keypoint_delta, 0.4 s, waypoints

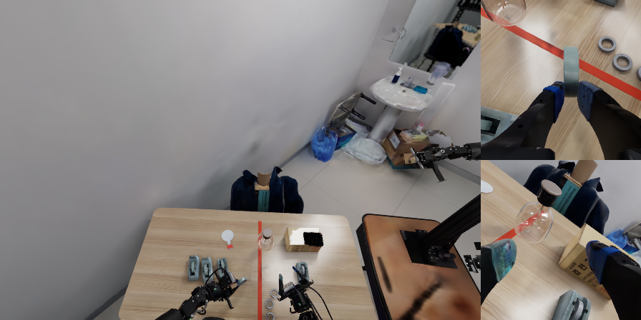R 201 1088 342, -27 13 95, 83 -47 30, 61. L -17 1138 309, 74 54 39, 47 -1 -88, 12. Camera 1278, 0 73 69, 100 1 0

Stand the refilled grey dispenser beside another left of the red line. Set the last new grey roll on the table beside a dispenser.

R534509507521539499548573488 L468533475476523515484522493
